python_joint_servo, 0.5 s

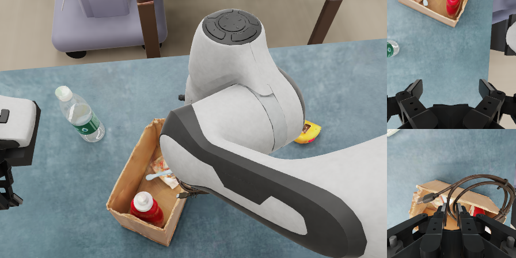R joints 14 -15 18 -142 11 131 77, 380 9 253, 2 9 -100, -99 11 -1, 14. L joints 5 -39 8 -153 6 112 54, 321 332 307, -3 1 -100, -100 1 3, 85. Camera 84 49 866, 48 -4 -88, -9 -100 0
right.servo_j([0.250, -0.258, 0.318, -2.481, 0.187, 2.288, 1.342])
right.gripper.move(0.014)
left.servo_j([0.083, -0.685, 0.133, -2.664, 0.113, 1.951, 0.935])
left.gripper.move(0.085)

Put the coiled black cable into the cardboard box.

right.servo_j([0.247, 0.032, 0.420, -2.204, -0.028, 2.213, 1.830])
right.gripper.move(0.000)
